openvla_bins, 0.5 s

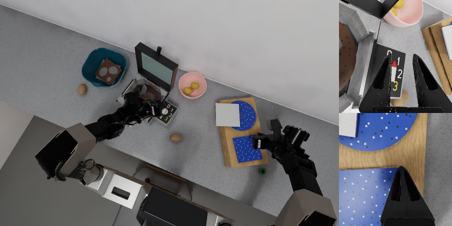R 404 98 770, -5 -28 96, 100 -10 2, 0. L -42 -46 755, 66 -35 66, 74 19 -64, 27. Camera 907, 0 -24 -97

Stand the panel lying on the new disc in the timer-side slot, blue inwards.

135 143 129 128 127 124 0 177 145 131 108 164 100 71
